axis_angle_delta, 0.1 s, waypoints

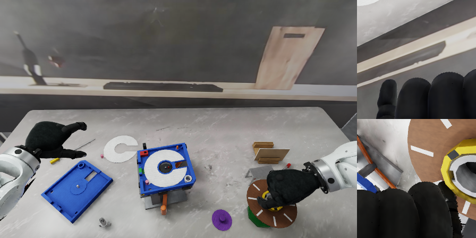R 351 -299 127, 0 0 -100, -2 -100 0, 55, tips -14 -114 191, 2 -182 200, 2 -129 114, 45 -151 89, 21 -128 75. L 474 315 225, 38 -36 -85, 92 17 34, 69, tips -52 114 210, -45 193 197, -16 130 115, -2 131 104, 11 127 97. Camera 86 -10 711, 72 0 -70, 1 -100 1

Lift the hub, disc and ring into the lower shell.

right position: 0.2 0.1 2.0; rotation: -0.69 0.36 0.63 0.1; gripper: 3.8; thumb: -0.1 0.0 0.0; index: 0.0 0.0 0.0
left position: 0.0 0.0 0.0; rotation: 0.91 0.20 -0.36 0.4; gripper: 7.0; thumb: 0.0 0.0 0.0; index: 0.1 -0.1 0.0; little: 0.0 0.0 0.0
